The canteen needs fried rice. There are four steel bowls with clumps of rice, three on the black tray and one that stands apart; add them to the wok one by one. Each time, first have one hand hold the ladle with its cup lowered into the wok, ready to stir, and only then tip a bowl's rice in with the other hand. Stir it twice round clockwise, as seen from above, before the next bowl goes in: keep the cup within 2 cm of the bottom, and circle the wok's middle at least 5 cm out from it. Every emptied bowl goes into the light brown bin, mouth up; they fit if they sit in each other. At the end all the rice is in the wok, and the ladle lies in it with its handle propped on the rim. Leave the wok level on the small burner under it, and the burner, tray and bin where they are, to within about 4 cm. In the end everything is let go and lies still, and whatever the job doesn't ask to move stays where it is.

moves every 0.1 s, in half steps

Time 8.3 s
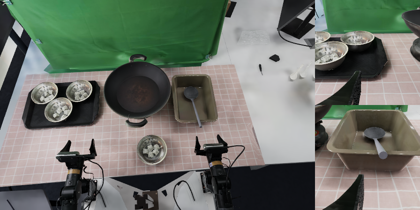C562 R559725324491531595600499509100 L411717316491520597600502509100

R500496502496500502494 L512508507485504491490
R498492504490500501494 L521514512467508483490
R495486510482500503485 L554526524440518469473
R493480514476500504488 L584534532421524458477
R490478525465500505477 L606538524425526460473
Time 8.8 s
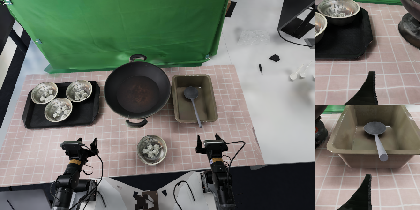C562 R559723325491541591600502509079 L420722319507553585599487500065

R490484521474500504482 L599528514446520472483
R488484527472500504491 L618532505446520476492
R485488537465502505481 L639532493447522484488
R480488549457502507482 L664534478447526486489
R478492550462504505486 L669528467457522489490
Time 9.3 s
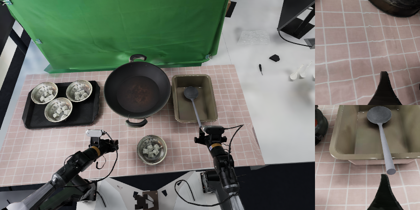C562 R556720332489561578599509507047 L449729318530578554595470490041

R482500549466506501493 L667524463464518493495
R487506537474506498500 L639516468476514494500
R492508529480506498500 L610512474484508495500
R497504518490502499500 L563504485492504495500
R497502510 L535498495
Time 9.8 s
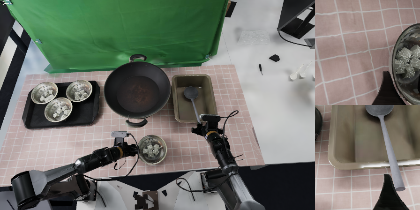C562 R554720339491572569599510502042 L471733312536585538593467488038

R498500504 L518494501
L512494501
L512494503
L512494503
L512494503
L510494503
L510494503
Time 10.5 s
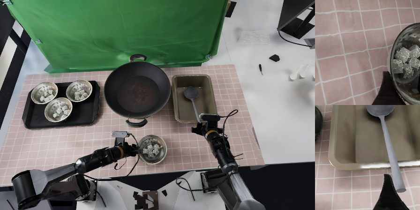C562 R554720339491572569599510502042 L471733312536585538593466488038

L510494503
L510494503
L512494503
L510496501
L506498500
L504498500
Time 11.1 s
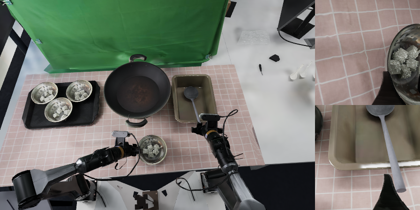C562 R554720339491573568600510502042 L473733312537585538593466487038

hold
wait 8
R497522508 L506516504
R497542516 L511532509
R494558524 L517560513
R496564526 L519582517
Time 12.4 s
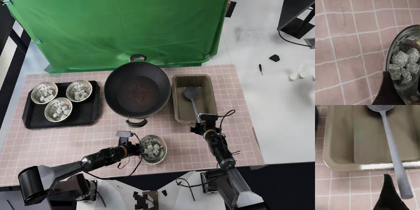C562 R553727342492574567600510502042 L476738314538584539593465486038

R497542518502498500486 L513580515
R497520510504498500486 L509566513
R500506504502498500465 L501538508500500500484
R500504500502500500471 L496520504500498502484
R502504498502500500486 L490510501500498502493
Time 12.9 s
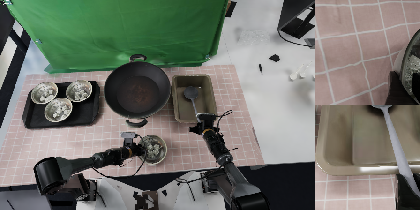C562 R553731344491574567600509503015 L479747316538584539592465485022

R500504498502500502486 L488508499
R500504498502500500486 L488508499
R500504498 L488508499
R500486498 L488508499498498504479
R500466498 L488508499498498504479
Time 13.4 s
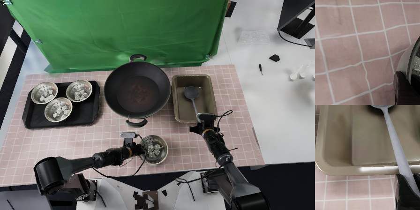C562 R553730344492574567600509502015 L479747316538584539592464485007

R500426500504500500490 L488504499498498504493
R498388502508500503490 L486502499
R495362510518500503490 L486494499
R495352512524498504490 L486490501
R497354512526500502490 L486478501
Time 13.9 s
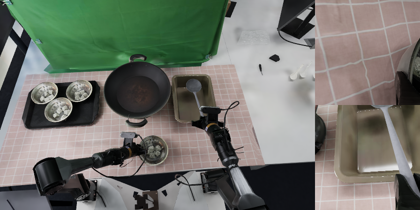C562 R553710344492572569600509502015 L479747316538585538593465485006

R495354510526498502490 L488468503
R494354506526496504490 L492456503
R494354504526494502490 L494448502
R472376504520482502490 L496440500
R450398504516472503490 L496434500
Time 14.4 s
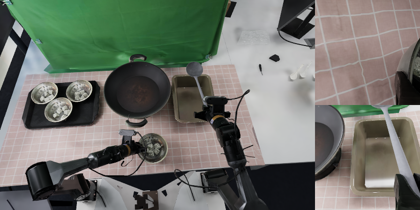C562 R551685345487563576599509509015 L478738316536585539593466486006

R431430505510462503490 L498430498500496498496
R421452508506458502490 L498430496502494498496
R417468510502454502490 L500430494502494498496
R415472510500454500490 L498430494502492498496
R413476511498454500490 L498434496502492500496
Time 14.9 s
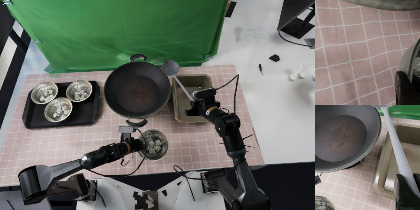C562 R535679347465566567592511538015 L479725316536584541593466488006

R415480512496456498490 L496438496502494500496
R427496514489462491490 L496448498502494500496
R440514518479470486490 L496454498502494498496
R462536519473480482490 L494462500502494498496
R480550521472488478490 L494468500
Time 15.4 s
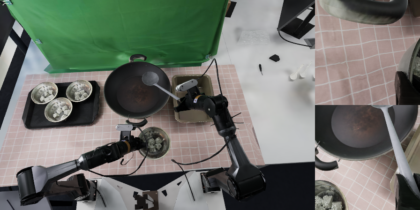C562 R523685350458579544582512556015 L480717316535583543594466490006

R493546517481494481490 L494478500
R499538516489496487490 L494484500
R499522512496498494490 L494488500
R499512512 L494488500
R499502508 L494488500
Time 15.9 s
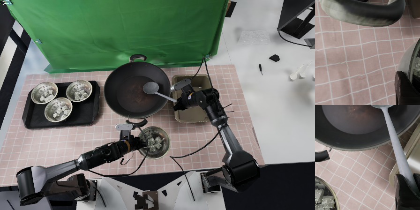C562 R522693352464587534581511558015 L480716316534583543594466491006

R500498506 L494490500
R500494506 L494490500
R500494506 L494488500
R500494506 L494490500
R500494506 L494490500
R500494506 L494490500
R500492506506500500490 L494488500
R500492506 L494490500
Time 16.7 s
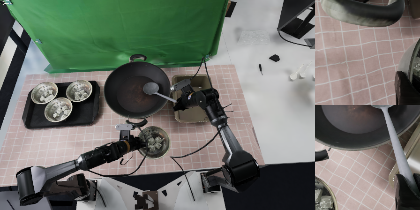C562 R522694352464587534581511558015 L480715315535583543594466491006

R500492504 L496492500
R500492504 L496492500
R500492504 L496494500
R500492504 L496494500
R500492504 L498492500
R500492504 L498492500
R500494502 L496494500
R500494500 L496494500
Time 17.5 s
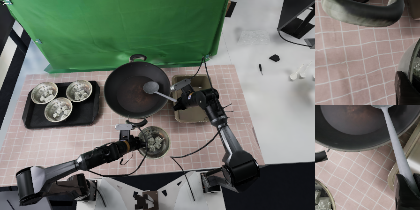C562 R522693353464587535581510558015 L480715315535583543594466491006

R500494500 L496494500
R498494500 L496494500
R500494500 L496494500
R500494500 L496494500
R498494500 L498496500
R500494500
R500494500
R500494500
R498498498 L500470504502496500496
R496502496 L501442508504490500496
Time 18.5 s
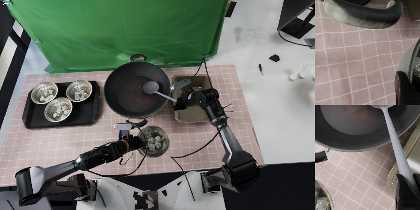C562 R522693353464586536581510558015 L480712316534583544594466492006

R496502496 L495402534506476502496
R498502494 L486378557506464504496
R500500496 L471392596511472515496
L456420625516484523496
L447452648523510538496
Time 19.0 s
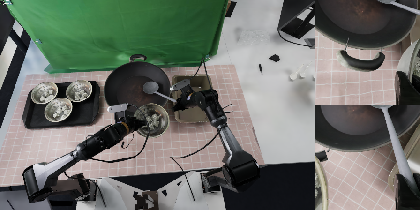C562 R522694353464586536581509558015 L476689333522579557595470504006

L448470658527528546496
L449480665530544552496
L457484667530554552496
L461488668532560555496
L463490666534562559496
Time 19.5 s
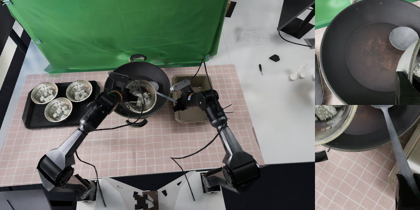C562 R522694353464586536581509558015 L464685367512573567596509473006

L465492666537566565496
L467492664539568571496
L479494647540570575496
L488496629542568579496
L505498597544564582496
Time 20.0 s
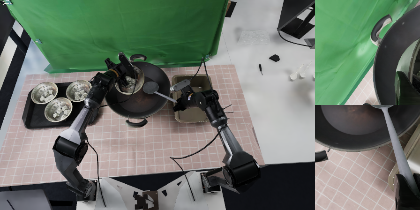C562 R522694353464586536581509558015 L457685397511561578555562444006

L521500572546562582496
L542506531548560584496
L556512498552558586496
L573522469551552588496
L582516454552550586496
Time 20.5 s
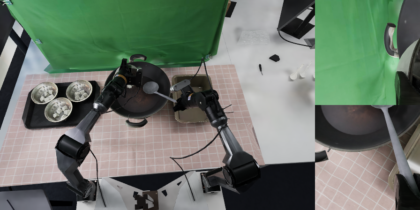C562 R522694353464586536581509558015 L466689400514543589485590459006

L571506457545540572496
L557502464536532557496
L532500478522518532496
L513500489511508513496
L502502496
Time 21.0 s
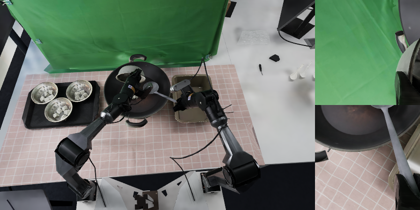C562 R522694353464586536581509558015 L475688395518529594452586482006

L500506498
L500506496
L500508496
L500508496
L500508496
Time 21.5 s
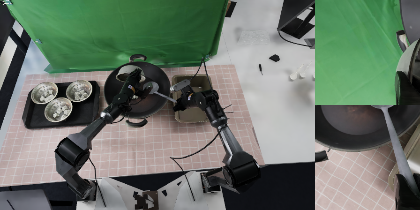C562 R522694353464586536581509558015 L475688395518529594453586483006

L500508496
L500506498
L500504498
L500504498
L500504498
L500504498
L500504498
L500504498
L500504498
L500504498
L500504498
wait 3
R501504486 L481492490489494481496
R504508472 L461480481483484461496
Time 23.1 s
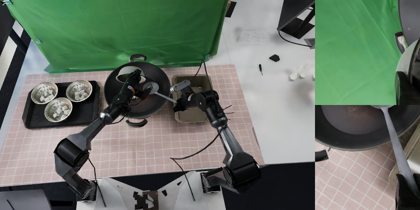C562 R522694351464586536581509558015 L474688394519530593456588480006

R495510435 L430462465470468423496
R483510404 L403452452458456398496
R453506400 L381466431449448384496
R431502410 L374484412445446379496
R408500445 L376514392443446379496
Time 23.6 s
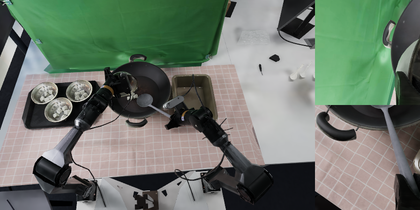C562 R513695333464586535580509560015 L452679380516544588533582453006

R394498470 L379532378441448381496
R389496514 L386548367442450389496
R386494545 L396554364444452395496
R406496581 L414568361443450403496
R424496603 L429580358441446407496
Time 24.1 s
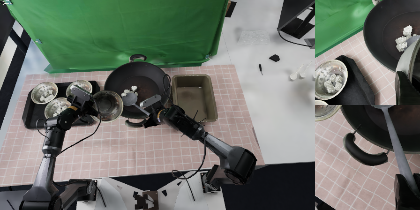C562 R492695337465586536581509558015 L427689352521562575591515461006

R461496617 L457600358440442415496
R494498626 L478614362440440423496
R537500617 L508630374443442435496
R566502605 L525640384448444446496
R595506573 L529652406457450459496
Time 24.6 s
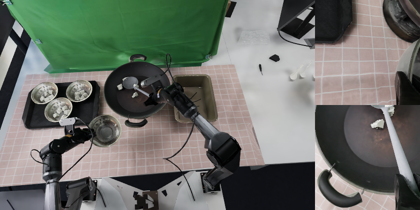C562 R495694361464585538582509557015 L424714324525578557593465506006

R611508547 L524664424464456469496
R616510503 L511658459481470483496
R619510471 L503650484493484491496
R603510434 L500606502500492496496
R583506410 L497568510
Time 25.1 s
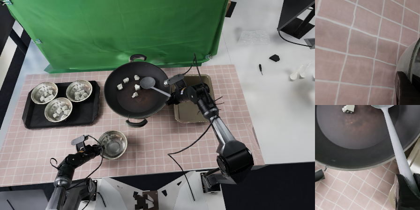C562 R518696359465586537582508557015 L427744315525582552587458525006

R545502389 L499528510502498498520
R515502379 L500510506500498498520
R477502384 L500488500498498498515
R448504390 L498472494
R422504418 L474438502498496498505
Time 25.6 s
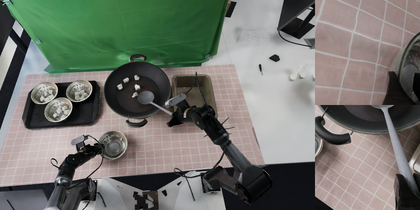C562 R515695335463585536580509560015 L425743316523581554587458526026

R406502445 L449414508496494498505
R395500488 L407426537498490500505
R386496523 L379450561500486500500
R395496562 L359476584502484502500
R409496587 L354484595504482500500
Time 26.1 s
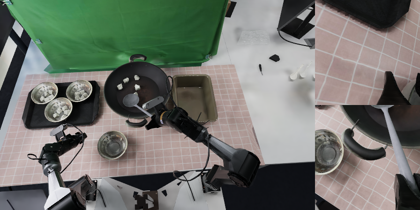C562 R494695335464586536581509558015 L402730327515581556584460536032

R441498610 L350492601504480500500
R470498624 L344496602506478502500
R515498623 L342498604506476504500
R545500616 L342500604506476504500
R580502588 L340504602506476504505
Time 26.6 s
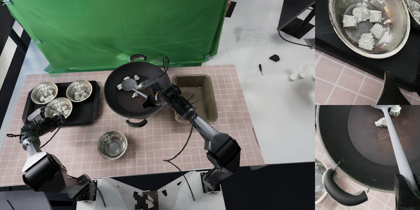C562 R492695359464585538582509557015 L371730348504580559580462546033

R601504566 L340506600504474502505
R614508527 L340512598504474502500
R623508493 L340516596502474502500
R614510455 L342518594502474504500
R600508427 L342520594500474504500
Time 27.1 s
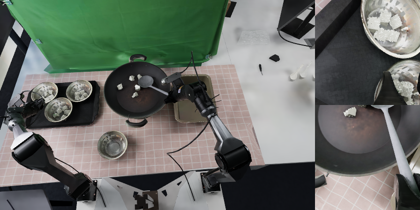C562 R516695361465586537582509557015 L337731370490578561573464559036

R564504403 L370520576500478502500
R537500388 L399520557498482500500
R511500403 L448520528496492496500
R494500417 L479516508496496496500
R492502449 L496514498
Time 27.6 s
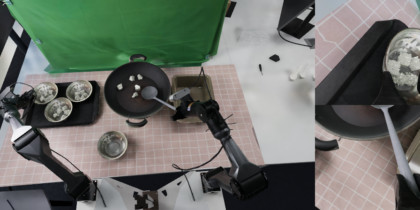C562 R520694342463585538580509559015 L321733380482578560567466565036

R496502472 L500512498
R503504486 L500512498
R505506492 L500512498
R505506492 L502512498
R504506494 L502512498
R502506494 L502512498
R502506494 L500512498
R504506494 L500512498
R504506494 L500512498
R504506494 L502512498
R504506494 L502512498
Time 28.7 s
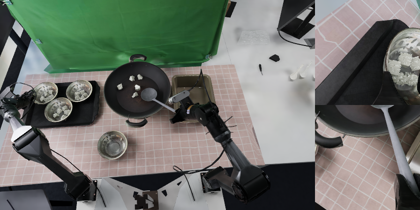C562 R520694341463585538581509558015 L321733380482578559567466566036

R504506494 L502510498
R504506494 L500510498
R502504496 L500510498
R502502498 L500508498
L500504498
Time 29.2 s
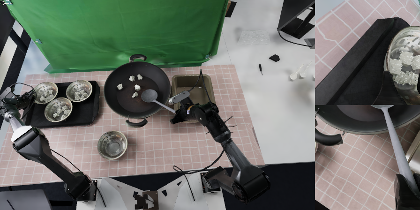C562 R520695340464586536581509558015 L321734380483579559567466566036

hold
hold
hold
hold
hold
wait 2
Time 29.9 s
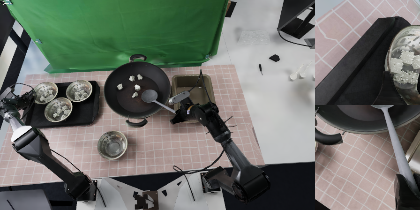C562 R520695340464586536581509558015 L321734379483579559567466566036

hold
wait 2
L495528516
L490554531
L487578539
L489586543
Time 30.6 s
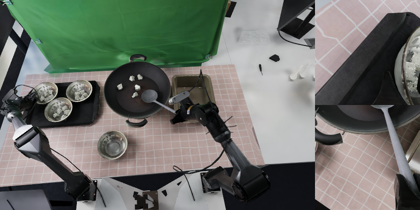C562 R520695340464586536581509558015 L320744382484580558566465567036

L494554532504500502485
L496520522504502504485
L495494514504502506493
L495490510504500506500
L498494506
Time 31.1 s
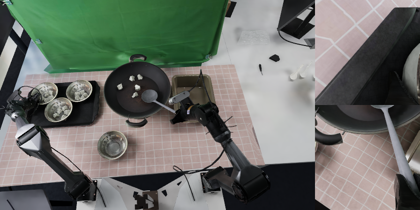C562 R520695340464586536581509558015 L319749385485580558566464566022

L498496506
L500496504502500504479
L500498504502500504479
L498498504502500504491
L498508500498502504493
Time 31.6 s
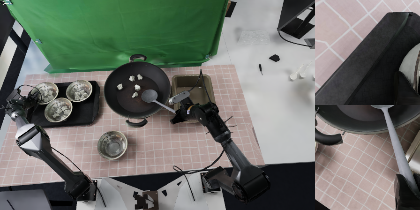C562 R520694340464586536581509558015 L320747386485578560565462566008

L498510498498502504493
L498510498498502504493
L496494498498502506493
L496476498496502506493
L514430503498502504493
L532386506
L575362520504502502494
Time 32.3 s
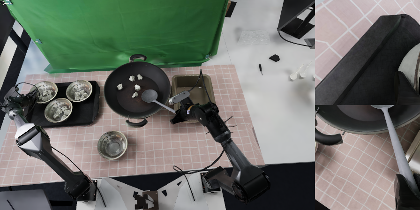C562 R520694340464586536581509558015 L322739386485580558565464567008

L614354537506502502494
L645370539508506503494
L660394532506510500494
L663410520504516502494
L662414512504518504494
